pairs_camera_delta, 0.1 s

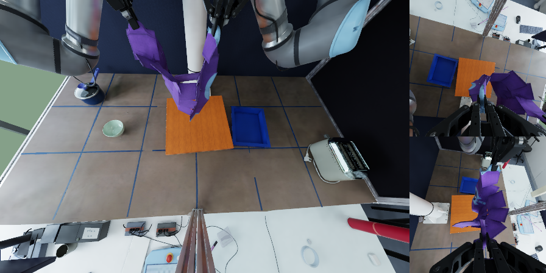R -196 -318 318, 24 52 82, 3 84 -55, 12. L 32 -285 306, -18 43 88, -96 14 -26, 12. Camera 815, 5 -41 -91

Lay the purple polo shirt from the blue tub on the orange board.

R: position x=+0 y=+0 z=+0 grip=-11 | L: position x=-30 y=+75 z=+49 rotation rx=-0.1 ry=-5.0 rz=+2.3 grip=-12
